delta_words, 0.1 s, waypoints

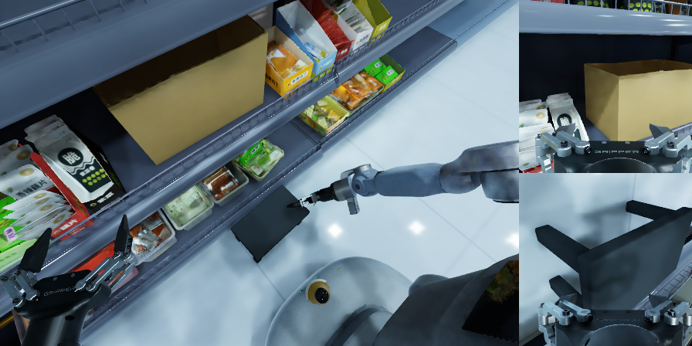R 132 907 344, -78 62 -2, -54 -69 -48, 100. L -248 341 103, -19 21 96, 98 1 19, 103. Camera 537, 0 88 47, 100 0 0

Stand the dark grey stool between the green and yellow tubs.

R left 10 down 15 away 5 tipaway 0 open 1 L right 0 tipaway 0 open 1
